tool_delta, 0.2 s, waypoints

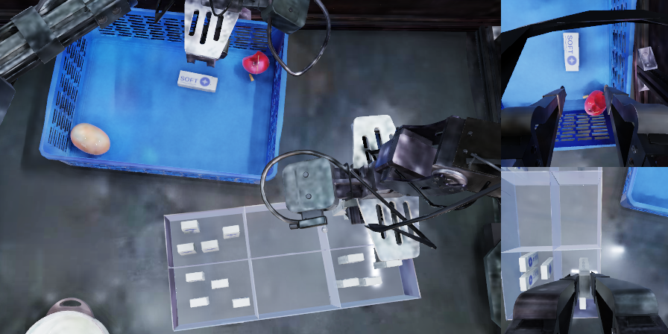R 146 581 102, -16 99 -1, -11 0 99, 8. L -25 621 337, 2 100 -1, 18 1 98, 38. Camera 729, 4 97 24, 100 -4 0

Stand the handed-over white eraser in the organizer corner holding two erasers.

R495499517500496498492 L502500507499502500501
